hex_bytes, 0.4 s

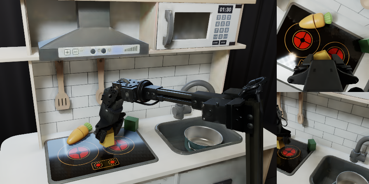R -69 361 585, -23 94 24, 66 -3 75, 39. Camera 480, 1 38 93, 100 -4 0

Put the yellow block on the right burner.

7C19508768107FB811FFF
